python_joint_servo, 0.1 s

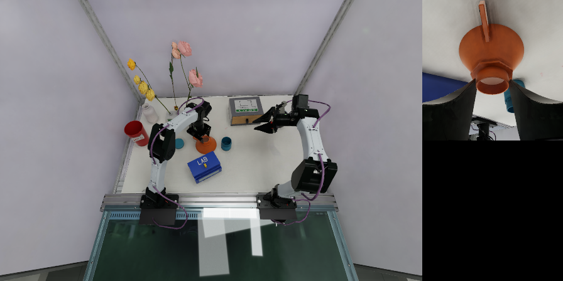R joints -9 85 80 -61 -63 42, 297 -188 294, 32 85 -42, 39 29 88, 35. L joints -30 124 104 -69 -4 -84, 354 73 76, 5 4 -100, 81 -59 2, 54. Camera -170 0 962, 50 3 -87, 0 -100 -3
right.servo_j([-0.152, 1.486, 1.399, -1.060, -1.091, 0.736])
right.gripper.move(0.035)
left.servo_j([-0.528, 2.169, 1.823, -1.196, -0.063, -1.468])
left.gripper.move(0.054)

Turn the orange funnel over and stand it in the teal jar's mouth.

right.servo_j([-0.123, 1.572, 1.521, -1.271, -1.223, 1.043])
left.servo_j([-0.514, 2.143, 1.904, -1.286, -0.081, -1.475])
left.gripper.move(0.042)
